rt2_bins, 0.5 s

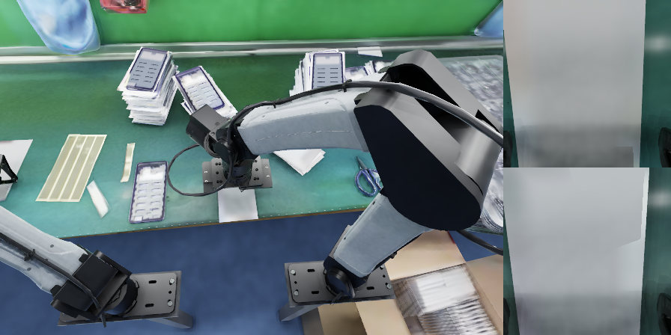R 224 -16 25, 25 1 -97, 4 -100 0, 98. L 265 552 22, 26 0 -97, 4 -100 1, 97. Camera -91 -5 562, 55 -8 -83, -8 -100 4

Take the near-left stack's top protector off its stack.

0 124 80 166 128 125 128 0 147 76 157 127 125 136 38
